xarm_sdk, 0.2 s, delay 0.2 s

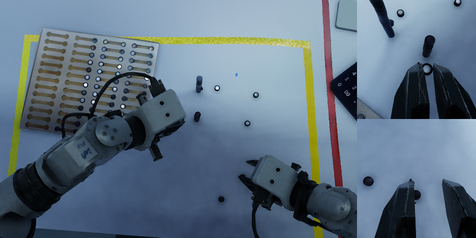R 187 -107 34, 33 66 -67, 89 -45 0, 24. L 274 19 58, 33 -63 -70, -88 -47 1, 9. Camera 155 -1 689, 19 3 -98, 3 -100 -3
right.set_servo_cartesian([187.5, -107.0, 34.4, 179.7, -47.7, 63.5])
right.set_gripper_position(261)
left.set_servo_cartesian([274.2, 19.1, 57.9, 179.3, -45.5, -61.5])
left.set_gripper_position(93)

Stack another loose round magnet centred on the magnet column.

right.set_servo_cartesian([174.8, -115.7, 28.8, 180.8, -46.5, 63.0])
right.set_gripper_position(269)
left.set_servo_cartesian([273.8, 13.5, 63.5, 178.9, -46.6, -61.2])
left.set_gripper_position(0)
